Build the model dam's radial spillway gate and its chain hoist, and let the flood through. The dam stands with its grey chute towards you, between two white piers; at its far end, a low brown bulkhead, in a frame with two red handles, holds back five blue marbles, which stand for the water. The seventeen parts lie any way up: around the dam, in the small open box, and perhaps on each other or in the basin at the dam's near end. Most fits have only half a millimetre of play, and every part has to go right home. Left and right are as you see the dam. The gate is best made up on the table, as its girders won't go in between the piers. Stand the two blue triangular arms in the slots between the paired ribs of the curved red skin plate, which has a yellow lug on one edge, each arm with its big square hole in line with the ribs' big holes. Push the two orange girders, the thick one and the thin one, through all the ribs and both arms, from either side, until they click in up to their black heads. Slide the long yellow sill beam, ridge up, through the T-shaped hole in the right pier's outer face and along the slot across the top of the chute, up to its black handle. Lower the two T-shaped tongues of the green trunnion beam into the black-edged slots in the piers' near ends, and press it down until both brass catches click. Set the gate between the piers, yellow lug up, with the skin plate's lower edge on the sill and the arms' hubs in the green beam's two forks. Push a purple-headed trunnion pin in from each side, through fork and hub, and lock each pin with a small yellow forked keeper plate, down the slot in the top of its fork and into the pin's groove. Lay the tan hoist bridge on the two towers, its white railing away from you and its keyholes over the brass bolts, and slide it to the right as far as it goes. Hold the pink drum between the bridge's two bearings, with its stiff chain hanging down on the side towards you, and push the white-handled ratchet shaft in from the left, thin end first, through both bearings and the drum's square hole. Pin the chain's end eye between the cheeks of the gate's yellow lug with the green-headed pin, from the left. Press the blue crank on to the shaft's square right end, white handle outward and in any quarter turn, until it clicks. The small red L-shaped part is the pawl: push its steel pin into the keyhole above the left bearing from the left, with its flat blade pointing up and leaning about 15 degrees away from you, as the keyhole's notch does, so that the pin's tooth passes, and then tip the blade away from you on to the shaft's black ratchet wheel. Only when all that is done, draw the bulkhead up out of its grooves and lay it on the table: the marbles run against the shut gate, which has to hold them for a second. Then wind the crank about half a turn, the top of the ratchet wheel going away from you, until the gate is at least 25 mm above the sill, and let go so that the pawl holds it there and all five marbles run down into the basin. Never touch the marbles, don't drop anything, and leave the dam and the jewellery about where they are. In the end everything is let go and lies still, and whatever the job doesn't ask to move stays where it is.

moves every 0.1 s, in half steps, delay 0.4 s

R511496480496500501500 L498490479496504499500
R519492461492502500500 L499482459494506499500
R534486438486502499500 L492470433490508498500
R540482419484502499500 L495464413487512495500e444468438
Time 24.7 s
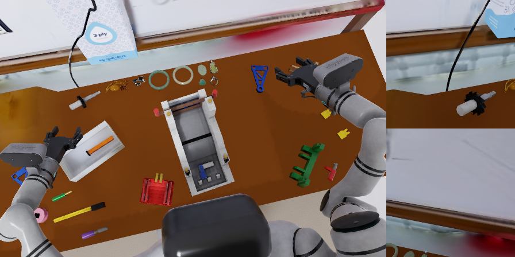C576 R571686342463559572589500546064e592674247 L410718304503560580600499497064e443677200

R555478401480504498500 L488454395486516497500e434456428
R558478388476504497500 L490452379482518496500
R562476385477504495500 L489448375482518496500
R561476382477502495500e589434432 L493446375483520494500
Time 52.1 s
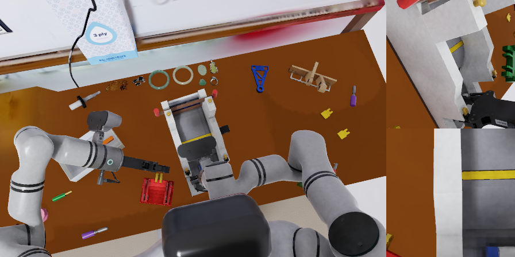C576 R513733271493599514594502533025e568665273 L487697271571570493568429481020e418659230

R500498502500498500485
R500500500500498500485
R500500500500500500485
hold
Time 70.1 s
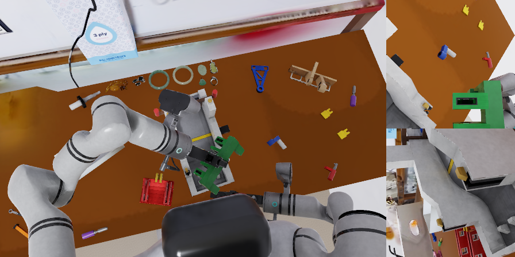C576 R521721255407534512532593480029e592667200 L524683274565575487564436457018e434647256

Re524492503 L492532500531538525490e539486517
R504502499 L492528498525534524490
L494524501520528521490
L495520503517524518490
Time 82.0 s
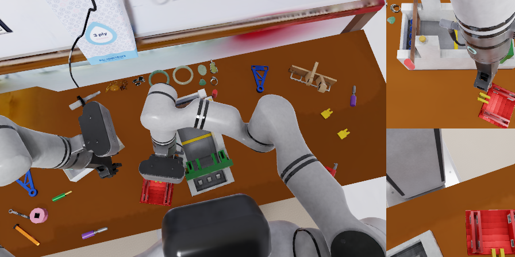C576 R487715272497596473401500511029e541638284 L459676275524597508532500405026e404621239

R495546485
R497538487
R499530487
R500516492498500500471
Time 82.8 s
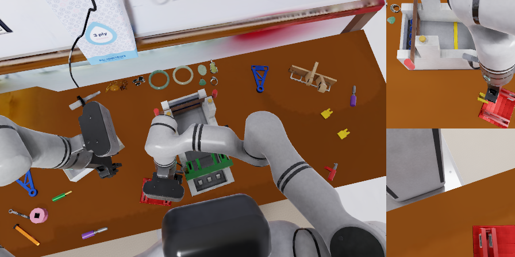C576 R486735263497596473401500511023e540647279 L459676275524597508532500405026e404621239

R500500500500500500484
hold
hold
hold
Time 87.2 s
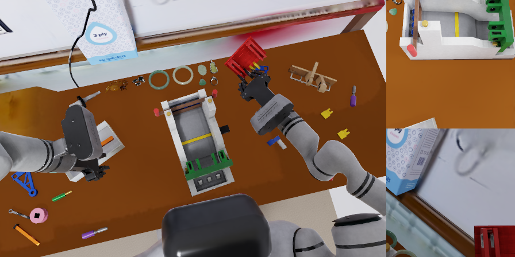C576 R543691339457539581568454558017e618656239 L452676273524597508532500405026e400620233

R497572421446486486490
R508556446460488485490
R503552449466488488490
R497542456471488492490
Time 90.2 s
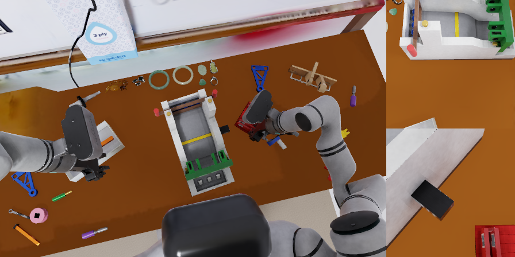C576 R555735308478596514553500585027e598669253 L452676273524597508532500405026e400620233

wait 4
R505482497
R510464494500502500500
R507462504513516505500
R506472510523530509500
R506486510526538514511
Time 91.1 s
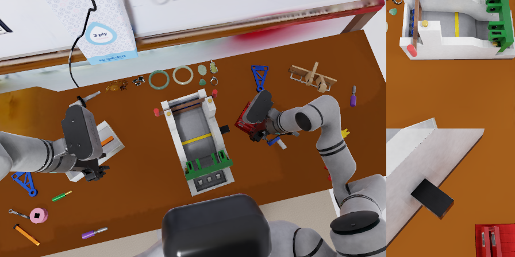C576 R555735308478597513553501585027e598669252 L452676273524597508532500405026e400620233

R503492513527540516511
R504498511527540518507
R506496511526538520500e481506391
R513496513525538524500e485492392
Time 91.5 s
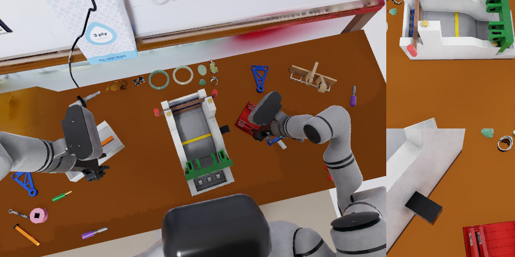C576 R557728309477593527565495576029e599671244 L452676273524597508532500405026e400620233

R523496515527538524500
R528498512527538526500
R528498510527536528500e486472417
R531498509523530526500e511468443
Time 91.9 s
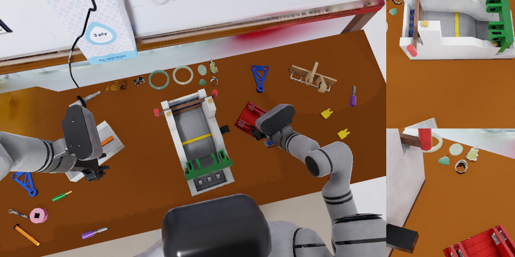C576 R558727312475582551584492553037e595673223 L452676273524597508532500405026e400620233

R535498508520522521500
R531498507517518518500
R527498506513514513500
R521498505510510510500
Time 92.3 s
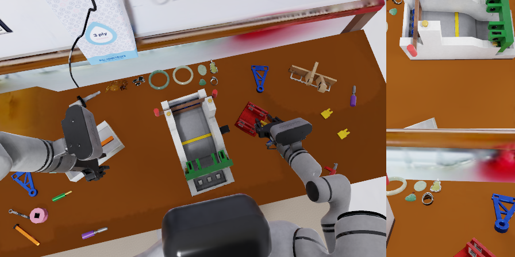C576 R562726315476565572595502530037e590670205 L452676273524597508532500405026e400620233

R518498504507508508500
R510498500503504503500
Re510496500
hold
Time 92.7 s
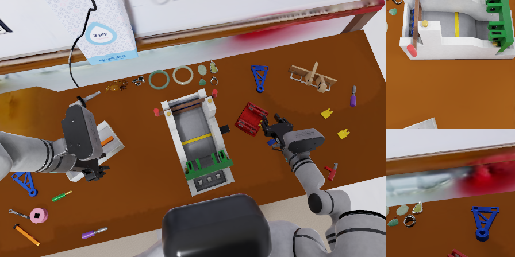C576 R568726317478554581598512519037e594666200 L452676273524597508532500405026e400620233

hold
hold
hold
R495496515500504498500
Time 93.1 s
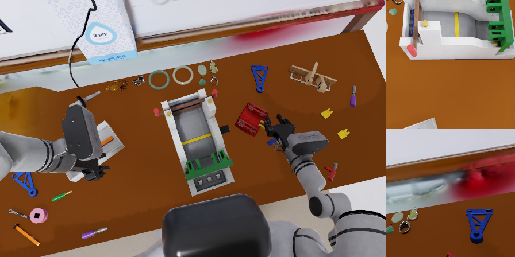C576 R569726317479552583598514516037e596665200 L452676273524597508532500405026e400620233

R490496528501510496500
R481490539501512494500
R481488541501514494500
R478490542501514494500
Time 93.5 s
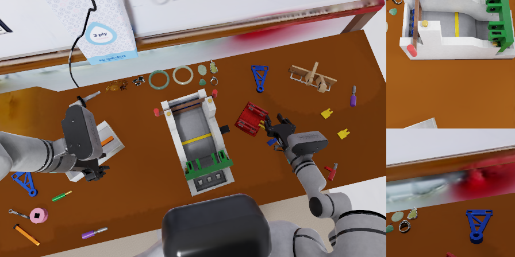C576 R570726317479552583598513516037e594665200 L452676273524597508532500405026e400620233

R479496540499514494500e484520537
R485504540501510488500
R489510541501508484500
R488530546501508488500
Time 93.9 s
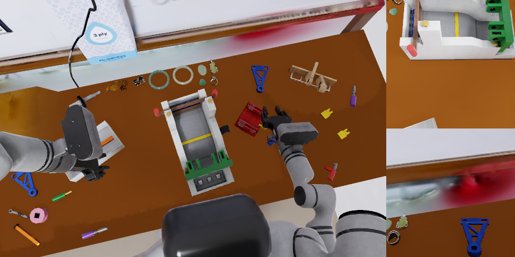C576 R567725324489553584599509507037e579672203 L452676273524597508532500405026e400620233

R488538555503508488500
R494536554502504492500
R494526556501498494500
R498520545e518504557
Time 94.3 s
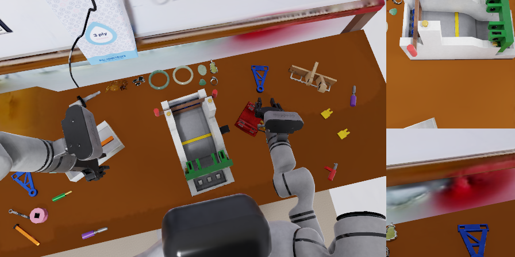C576 R564727332500554584600504497037e577676212 L452676273524597508532500405026e400620233

R494514536e524500548
R505508524
R505506513
R503502507500500500463
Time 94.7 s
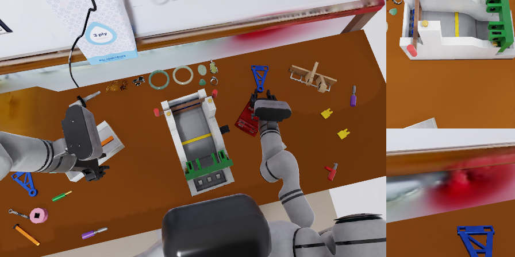C576 R563735343505554584600501494037e578679225 L452676273524597508532500405026e400620233

R502500502500500500463e512498509
R502498500500500500476e513498505
R502498500500500498477
R502498500500500500477
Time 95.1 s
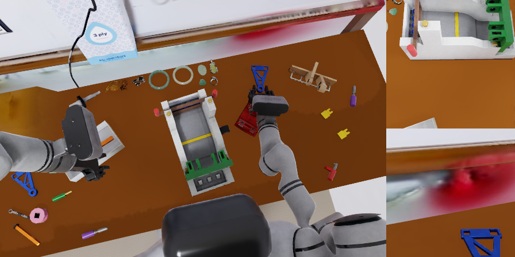C576 R563737347505553584600500495031e580679231 L452676273524597508532500405026e400620233

hold
hold
hold
hold
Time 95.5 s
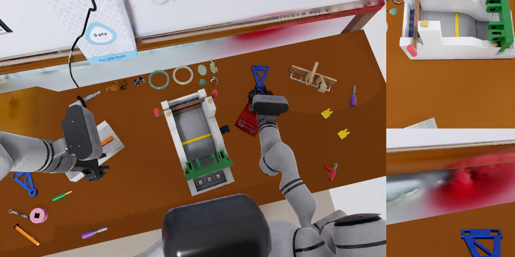C576 R563737347505553584600500495024e582678232 L452676273524597508532500405026e400620233

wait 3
R500486500
R500470500
R499458494495488478490
R501456488489478457490e567478548
R497452487483468445490e572470573
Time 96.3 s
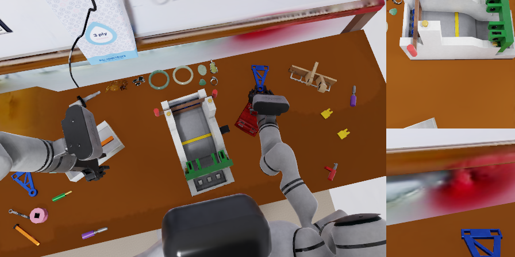C576 R563737347504553584600500495024e583678232 L452676273524597508532500405026e400620233

R503448488480460432490
R499448487480456434490
R495450487477454436490
R497452485477452436490
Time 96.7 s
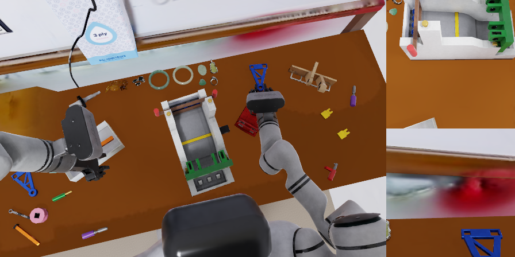C576 R562729344506558582598479507024e591675238 L452676273524597508532500405026e400620233

R493450484477450438490
R495454485475450439490
R495456487474448441490
R496460483473444445490
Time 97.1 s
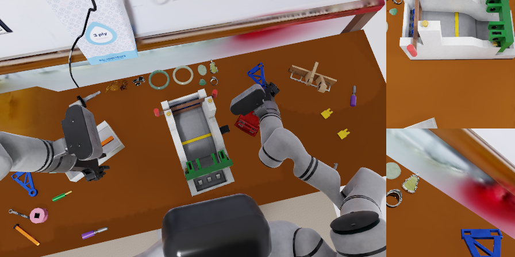C576 R562719340511567574568441544024e598668255 L452676273524597508532500405026e400620233

R496464483473444447490
R498470481471442446490
R496474481470442448490
R498482479472444453490
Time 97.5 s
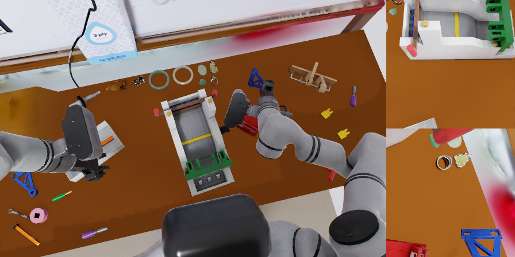C576 R560711336515575565514434573024e598657272 L452676273524597508532500405026e400620233

R498488479473444457490
R500494480475450464490
R500498482476456468490
R499506485479464475490
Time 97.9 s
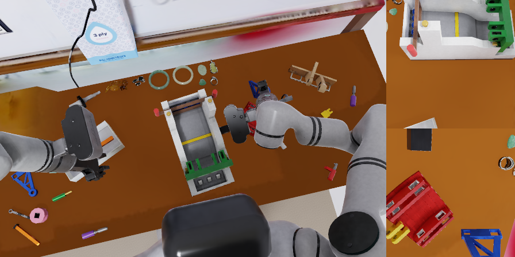C576 R560706331519581555457457579024e596644283 L452676273524597508532500405026e400620233

R499508487483470482490
R500516492490482488490
R498520498495492495490
R494514499
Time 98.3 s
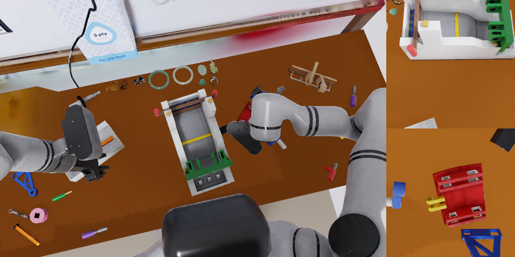C576 R560706326523585546423487562024e593636288 L452676273524597508532500405026e400620233

R498506500
hold
hold
hold
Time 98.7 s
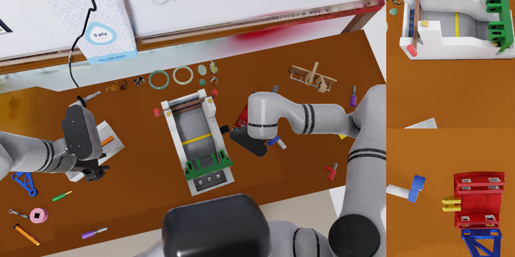C576 R560708325524587543415497553024e592635289 L452676273524597508532500405026e400620233

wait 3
R498502502501498496490
R495502503499498494490
R496502501
R498506500
R500508498
R500508500
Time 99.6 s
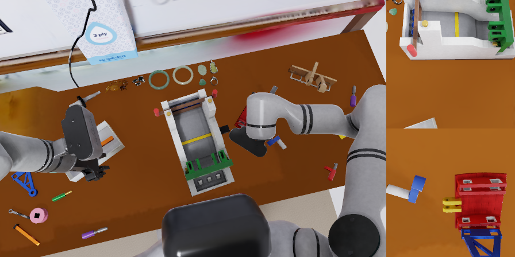C576 R560709325525586544415498553024e591635289 L452676273524597508532500405026e400620233

R500508500
R500508500
R500508500
R500510500
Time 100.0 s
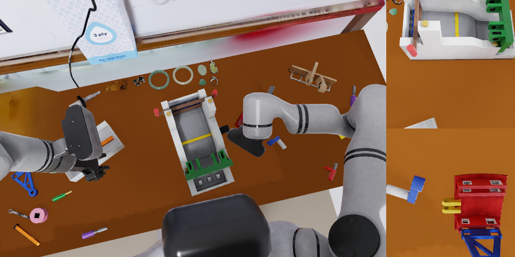C576 R559710325526586543415499552024e590636289 L452676273524597508532500405026e400620233

R500506498
hold
hold
hold
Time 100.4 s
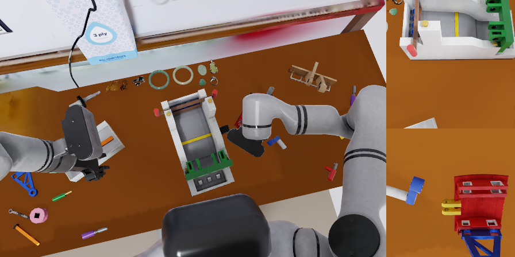C576 R559712325526586543415499552024e590637289 L452676273524597508532500405026e400620233

R500506500
R498512500
R498512500498500498490
R498508500
R498506502
R500506502
